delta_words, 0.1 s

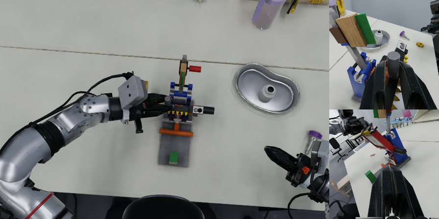R 231 784 144, -82 2 57, 50 51 70, 0. L 7 737 237, 95 26 18, 23 -15 -96, 16. Camera 925, 0 96 29, 100 0 0

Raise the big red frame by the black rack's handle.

R right 0 tipaway 0 L right 2 up 11 away 13 tipnear 1 ccw 1 tipright 1 close 1
